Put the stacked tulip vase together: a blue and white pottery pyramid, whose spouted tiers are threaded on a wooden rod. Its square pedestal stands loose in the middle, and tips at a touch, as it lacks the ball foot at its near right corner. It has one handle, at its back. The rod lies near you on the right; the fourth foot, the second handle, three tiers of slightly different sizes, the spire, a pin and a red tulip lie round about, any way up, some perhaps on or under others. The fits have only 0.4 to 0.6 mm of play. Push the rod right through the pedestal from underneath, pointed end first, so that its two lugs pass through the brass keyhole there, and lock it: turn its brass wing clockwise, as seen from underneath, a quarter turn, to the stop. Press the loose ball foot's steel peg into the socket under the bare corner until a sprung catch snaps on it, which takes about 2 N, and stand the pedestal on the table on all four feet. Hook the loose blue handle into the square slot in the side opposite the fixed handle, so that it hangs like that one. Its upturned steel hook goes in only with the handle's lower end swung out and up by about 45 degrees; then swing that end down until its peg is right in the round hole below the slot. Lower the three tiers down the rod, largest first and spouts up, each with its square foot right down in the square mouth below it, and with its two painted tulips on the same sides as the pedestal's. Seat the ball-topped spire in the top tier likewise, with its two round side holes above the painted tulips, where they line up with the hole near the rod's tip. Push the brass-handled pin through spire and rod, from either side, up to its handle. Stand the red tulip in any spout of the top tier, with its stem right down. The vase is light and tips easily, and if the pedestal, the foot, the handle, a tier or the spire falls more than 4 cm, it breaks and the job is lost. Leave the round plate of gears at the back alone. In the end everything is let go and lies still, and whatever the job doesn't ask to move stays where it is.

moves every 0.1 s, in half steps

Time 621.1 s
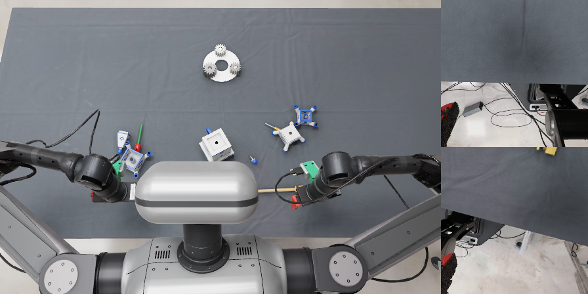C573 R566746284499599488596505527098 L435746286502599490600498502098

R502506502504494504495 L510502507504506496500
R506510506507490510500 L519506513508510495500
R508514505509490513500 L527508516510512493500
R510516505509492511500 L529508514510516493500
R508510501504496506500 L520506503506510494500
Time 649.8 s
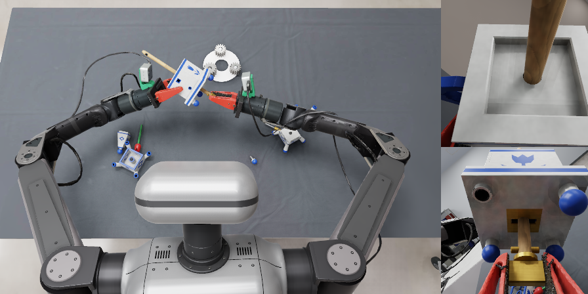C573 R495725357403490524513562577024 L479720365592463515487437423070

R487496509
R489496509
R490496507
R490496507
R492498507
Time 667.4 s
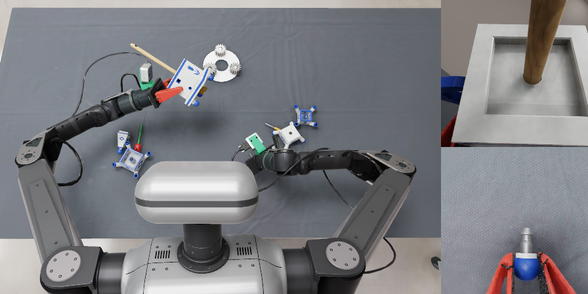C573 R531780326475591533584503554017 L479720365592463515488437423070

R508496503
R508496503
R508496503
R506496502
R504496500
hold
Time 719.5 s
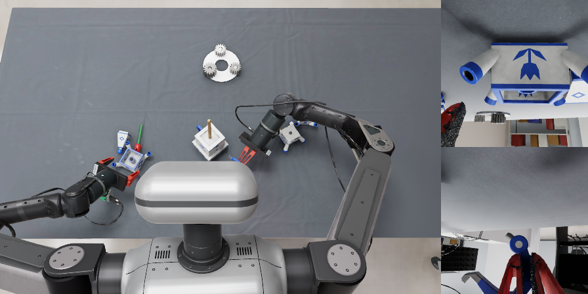C573 R518768319448563442578506438007 L427772321530574560411499545088

R482508499489514491494
R484508501494506496494
R482506507496506496494
R480504507496506498494
R482504507498506498494
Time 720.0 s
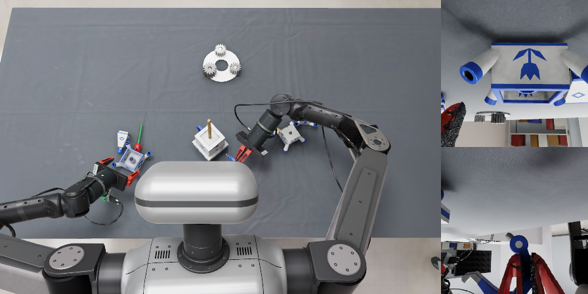C573 R515769320447563443573499432007 L427772321530574560411499545088

R484504507496506498494
R488504507
R488502505
R486502505
R486502505
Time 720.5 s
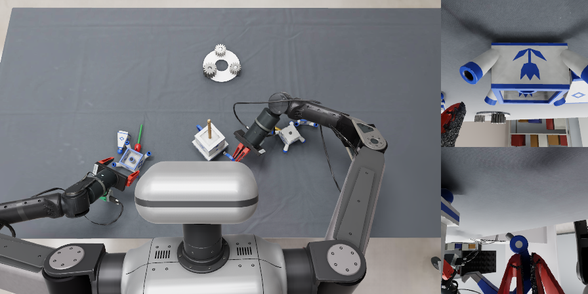C573 R513769321446562443571498430007 L427772321530574560411499545088

R488504503
R488502503
R490502503
R490502503
R490502503
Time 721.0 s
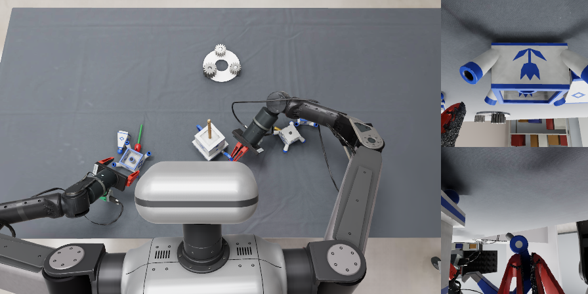C573 R512769322446562443571497430007 L427772321530574560411499545088

R490500503
R490500503
R492500503500500498494
R492500503
R490502503
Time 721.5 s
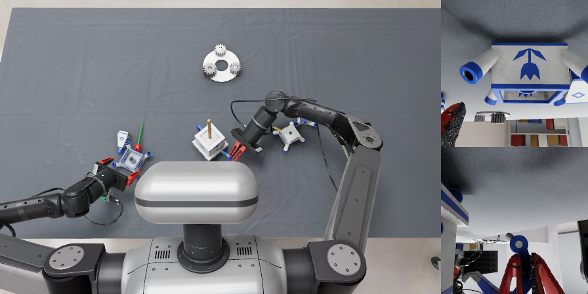C573 R511769323446562443571497430007 L427772321530574560411499545088

R490502505
R492502505
R492502503
R494502502
R494502502
R496502502
R496502502
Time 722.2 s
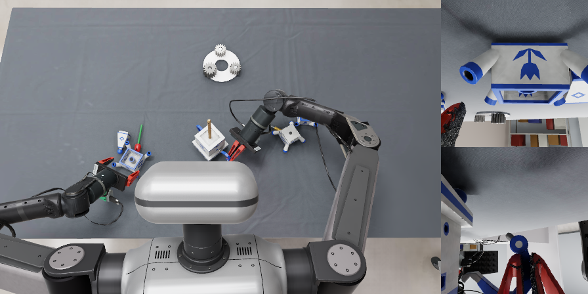C573 R510769323446562443571497430007 L427772321530574560411499545088

R496500502
hold
hold
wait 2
R498500502500504500494
R496500506500508500494
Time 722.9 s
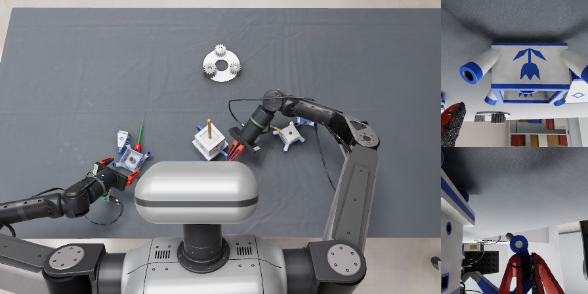C573 R509769324446562444570497429007 L427772321530574560411499545088

R495498508500508500494
R498498504500506500494
R498500504502506500494
R500500504
R502500504500504500494
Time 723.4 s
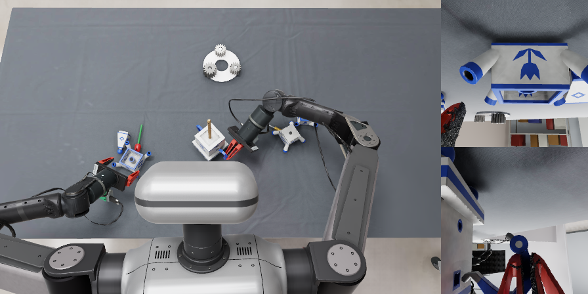C573 R508769325444562446567497426007 L427772321530574560411499545088

R500500506500506500494
R500500506
R502500504
R502500504
R500500504
R498498504
R496498506500504500494
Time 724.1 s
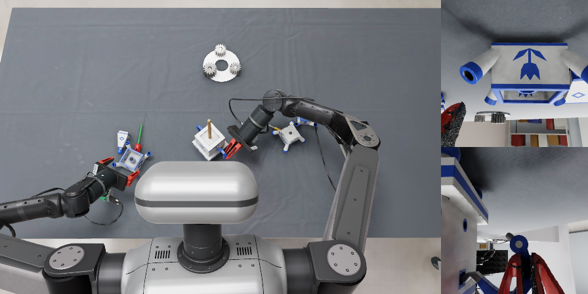C573 R507769325443562447566497425007 L427772321530574560411499545088

R496498506
R495498508
R493498508
R493500508
R493500508
R496498506
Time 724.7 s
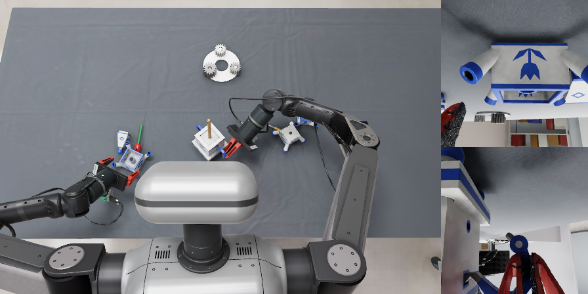C573 R507769326442562447565496424007 L427772321530574560411499545088

R496498504
hold
hold
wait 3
R500500502
R498502502502500500494
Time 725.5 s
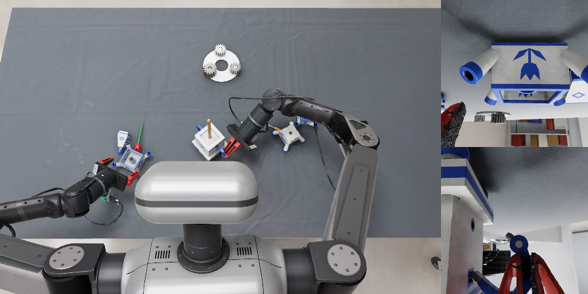C573 R506769327442562448565497424007 L427772321530574560411499545088

R496502504
R496500504
R496500504504500500494
R498500504
R498500504
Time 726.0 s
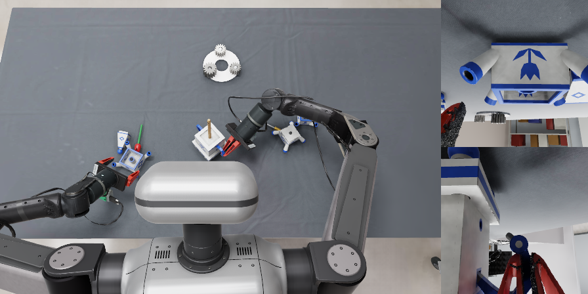C573 R505769328442563449565498424007 L427772321530574560411499545088

R498500504
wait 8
R500504498508500503494
R500506498516500507494
R504510496515502509494
R510510493508502507494
R512510495511502509494
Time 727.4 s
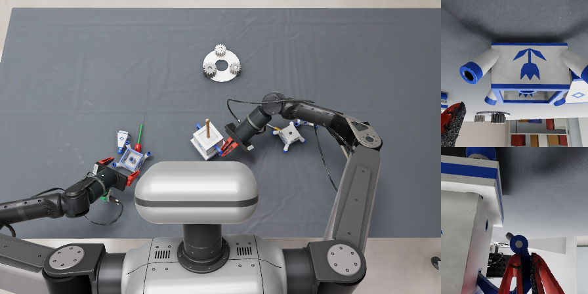C573 R504770328438565457565511424007 L427772321530574560411499545088

R510510497515500513494
R510510497513502513494
R510510497509502511494
R510510497511502511494
R510510497511502509494
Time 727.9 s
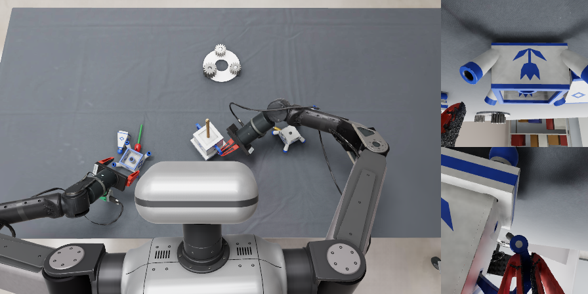C573 R503771329431563465562529427007 L427772321530574560411499545088

R510510495507502508494
R510510495507500508494
R510510497509502509494
R510508497509502509494
R510510497509502509494
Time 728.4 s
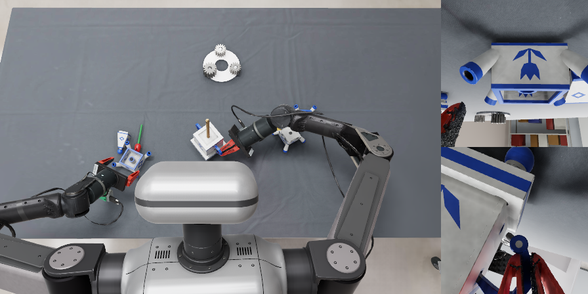C573 R503772329425560472559542431007 L427772321530574560411499545088

R510510497509502509494
R508510497509502511494
R508510497511500511494
R510508495507502508494
R510506495
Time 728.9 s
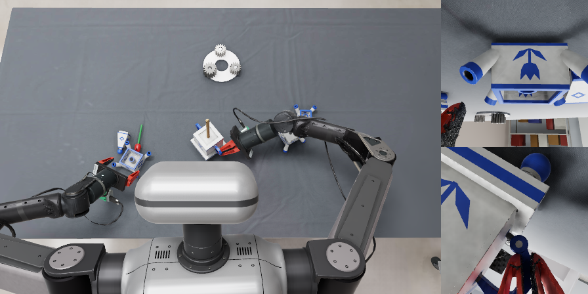C573 R502773330420556478555554436007 L427772321530574560411499545088

R510506495
R510506495
R510504495
R510504495
R508504497
R506504498
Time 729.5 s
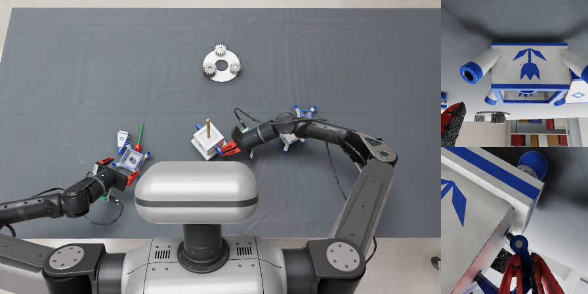C573 R503773330420555478555554436007 L427772321530574560411499545088

R504502498
R504504498
R502502498
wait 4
R500502500502500502494
R500504502506500504494
R500506504506500504494
R500504504506500506494
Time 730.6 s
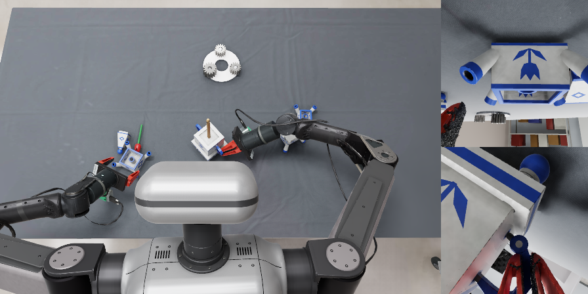C573 R503774330418554480553557438007 L427772321530574560411499545088

R498504502506500506494
R498504502
R498504504506500506494
R496504504509500509494
R494506506509500509494
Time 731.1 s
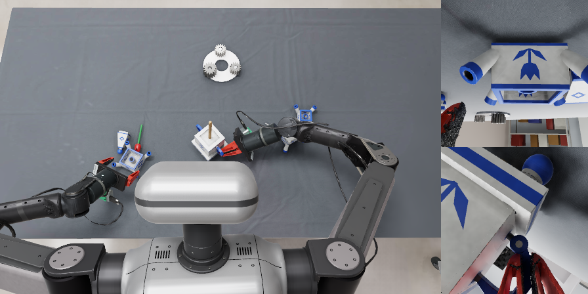C573 R503774329415550482550563440007 L427772321530574560411499545088

R494504506510500507494
R496504506506502504494
R496502506
hold
hold
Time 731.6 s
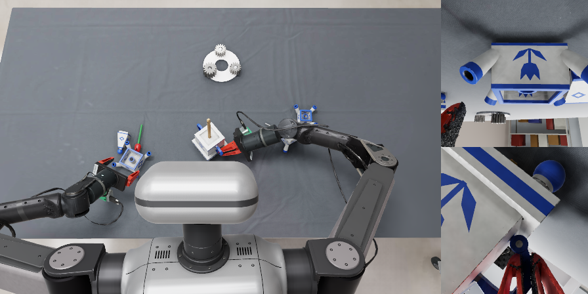C573 R503774330414548483548566442007 L427772321530574560411499545088

hold
hold
R498502502500500500514 L503506508
R498502502500500500509 L507514516500498498500
R500500500500500500505 L511520521
R498498498 L511514513498500496500
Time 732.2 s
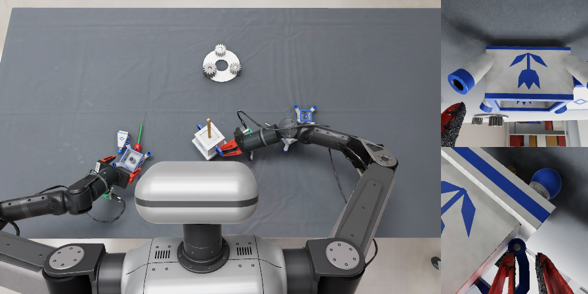C573 R503775331414548484548566442015 L428775323530574560410500544088

R496496498 L509516511
R498494498500498500500 L507522512
R498492498 L509522513
R506490500 L511520513
R512488501 L511520515
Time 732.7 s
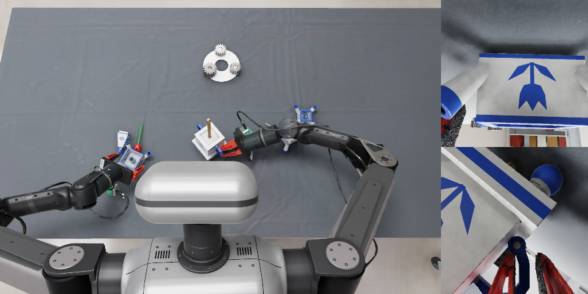C573 R503775330414548484548566442015 L430780327530574560410501544088

R522484505 L509516511
R530482508 L508510507
R528480508 L506508504
R518486507 L502506502500500500460
R510490505 L502504500500500500460
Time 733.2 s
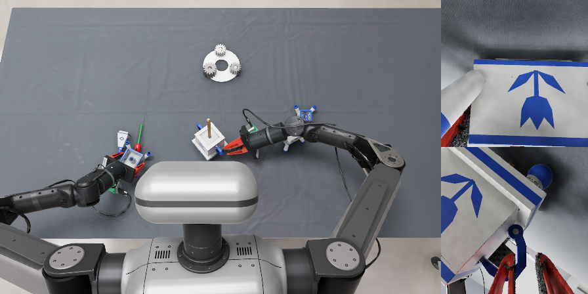C573 R508772331414549484548566443015 L431781328531574560410501545067

R504494502 L500502500500500500460
R502494502 L500502498500500500460
R502494502 L500502498500500500460
R502494502 L500502498498500500460
R510492503 L500500500
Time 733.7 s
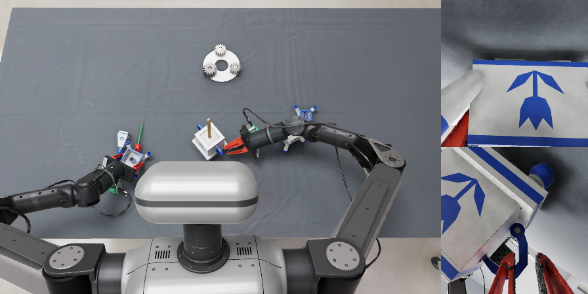C573 R508772331414549484548566443015 L431781328531574560410501545061

R518488503 L498498500
R522488505 L498496500
R520490505 L498496500
R516490503 L498496500500500500490
R510494503 L498490500
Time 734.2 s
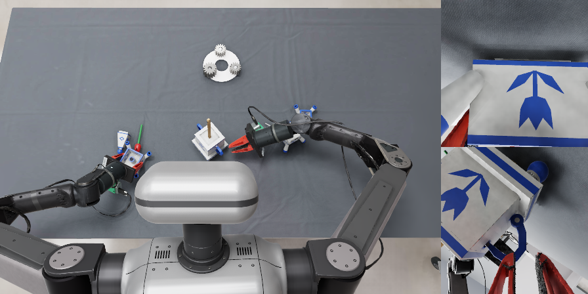C573 R512769332414549484548566442015 L431781328531574560410501544061

R506496502 L500486500
L498484498
L498482500
L500480502
L500482504
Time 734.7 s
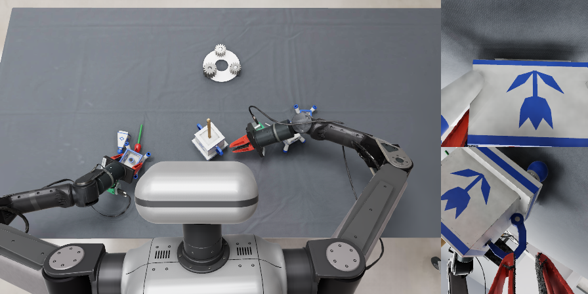C573 R512769332414549484548566443015 L431780327531575559410502544061

L500486504
L500486504
L500484502
L500482502
L500484504
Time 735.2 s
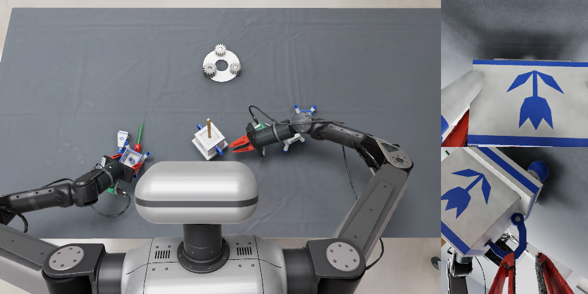C573 R513769332414549484548566443015 L431779327531575559410502544061

L500484504
L500486504
L500486502
L500486502
L500484502
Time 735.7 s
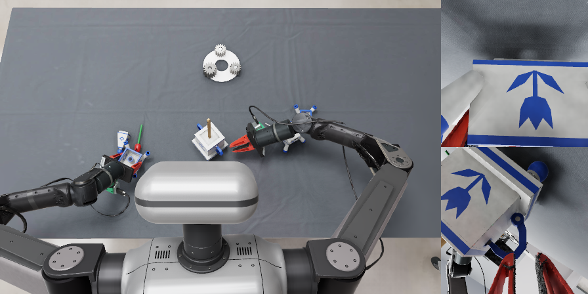C573 R513769332414549484548566443015 L431777327531575559410502544061

L500484504
L500486504
L500486502
L502486502
L500486504
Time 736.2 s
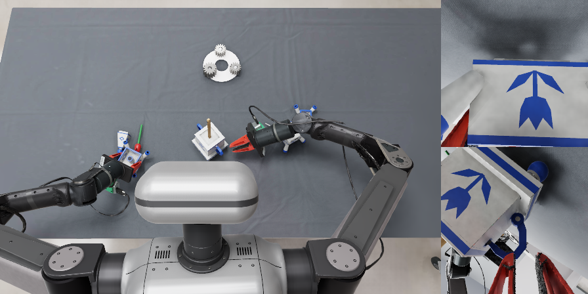C573 R513769332414549484548566443015 L431776328530575559410502544061

L500486504
L500488502
L502490502
L500492502
L502492502
L502492502
L500492502
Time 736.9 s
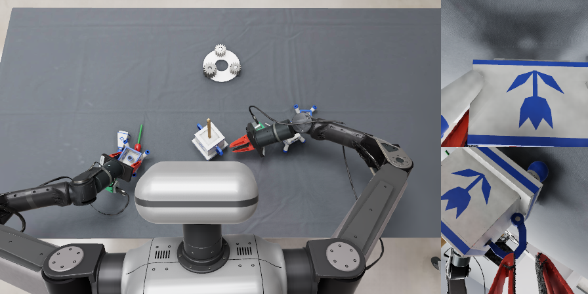C573 R513769332414549484548566443015 L431775328531575559410502544061

L500496502
hold
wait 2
R502496500500502502500 L508490501
R506490500498506504500 L514480503502502500490
R510488501498508506500 L520474505502506500490
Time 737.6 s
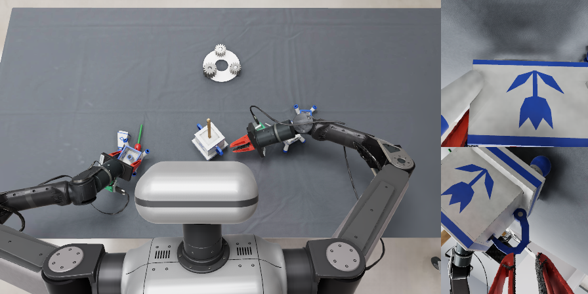C573 R513767332413547485546567441015 L432772328530575559411501545061

R512488503498510506500 L522476505
R510490503496510504500 L524474506
R510490501496510504500 L526474504500504498490
R510490501496510506500 L524474504500506498490
R510492501496510506500 L520478505
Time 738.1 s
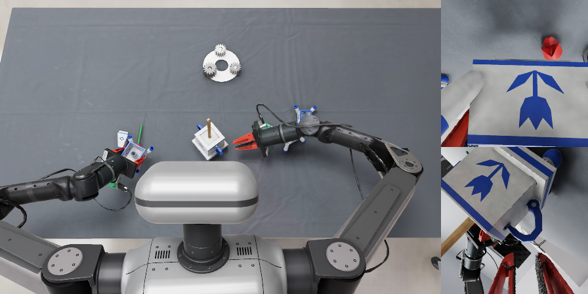C573 R515763333410542491538567437015 L436766329532575558412501547061

R510494499496510504508 L522478505502504500490
R510494499496508504508 L524476504
R512494499494508504505 L526474504500506498490
R512494501494510504500 L524474506
R510494499496510504500 L522474507
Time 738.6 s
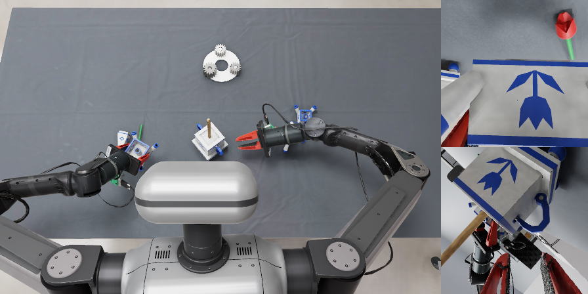C573 R517760333408539496531566432022 L440761330534575557413501550061

R510494499496510504500 L524476506502504500490
R512494499494510506500 L526476504502506498490
R510496499496508504500 L522480503
R510498501496510502505 L520480505500504500490
R508498501494510504505 L522478505
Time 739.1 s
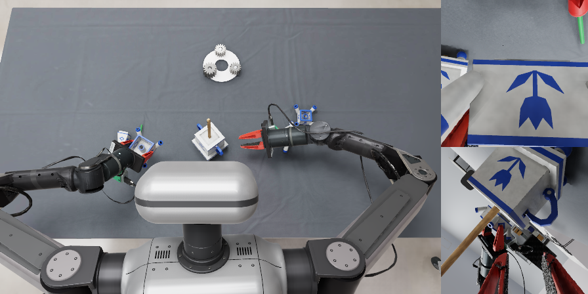C573 R519758334406535502523565428025 L445756331535575556415501552061

R510498499494510504500 L526474506500506498490
R512498499494510504500 L528476504500506498490
R512498499494510504500 L526476506
R512500501494510502500 L526476506502504498490
R510498499494510502500 L526476506502506498490
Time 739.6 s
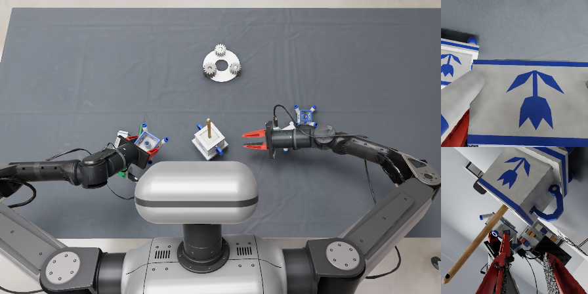C573 R521756334406533507516563424027 L449751332537575555416501555061

R508498499496508504500 L522482503
R510500499494508502505 L522480503
R510502499492510501505 L524480504500504500490
R512500499494510502500 L528478508500506500490
R512502499494510502500 L528478508
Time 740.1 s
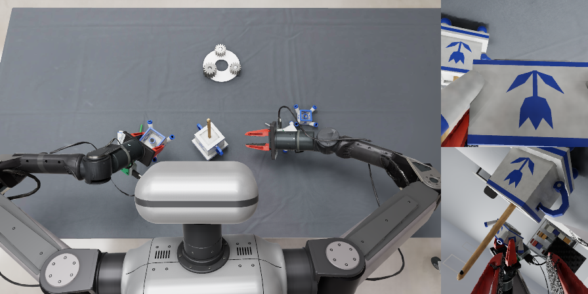C573 R523754335406531513508559420031 L455745333539575554418501558061

R512500501494510502500 L525476510502504498490
R512500501494510502500 L525478510500506498490
R512500501494510502500 L523478510
R508502499494508502500 L522482507
R508504499494508502505 L519484509502502500490
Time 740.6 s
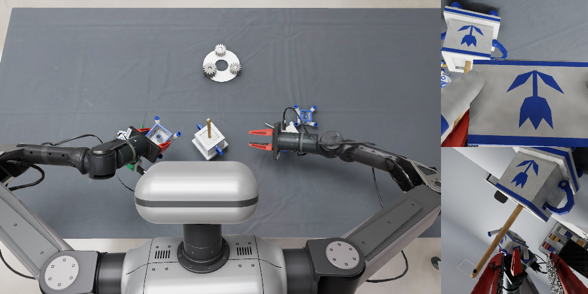C573 R525753336406529519501556417032 L460740334541574553421501561061

R510504499494510502505 L519484509500504500490
R512504499492510499500 L523480510
R512502499492510499500 L525478512502504500490
R512502499496510500500 L525478510
R512502499494510502500 L523480510500504500490
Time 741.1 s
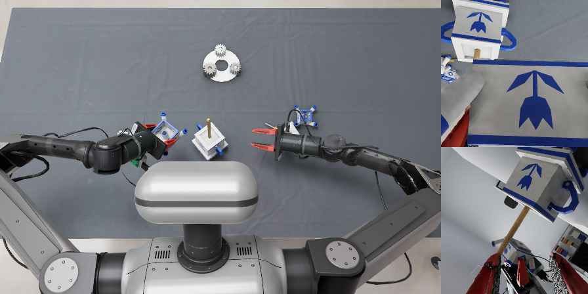C573 R528752336408530525494552415035 L465736334543575551423501564061

R512504499492510501500 L525480512
R510504499494508500500 L521482511502502500490
R512504499492508499505 L523482510502504498490
R514504501492512499505 L522482507
R516504501492514499500 L523480510500504498490
